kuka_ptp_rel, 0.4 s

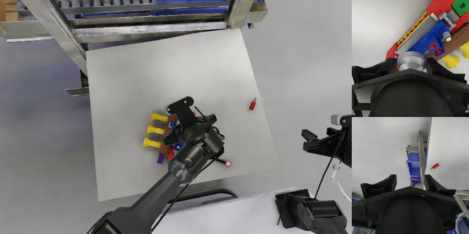R joints -11 47 -43 2 57 -3, 208 -326 151, 56 -7 -82, 11 99 -1, 57. L joints -52 109 -87 24 65 -77, 317 22 74, 40 9 -91, -26 97 -2, 55. Camera 161 84 750, 27 -6 -96, -19 -98 1

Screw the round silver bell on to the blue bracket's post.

R: GRIP(55.7)
L: PTP_REL {A1 -0.82, A2 0.25, A3 0.81, A4 1.13, A5 -0.46, A6 -0.76}
L: GRIP(3.4)
